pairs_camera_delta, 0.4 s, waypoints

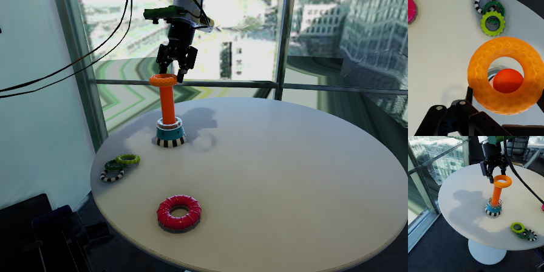R -103 -170 758, -26 96 11, -74 -27 62, 77. Camera 410, -2 -88 -47

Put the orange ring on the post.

position x=+0 y=-6 z=+11 rotation rx=+2.7 ry=+1.6 rz=+1.3 grip=-39
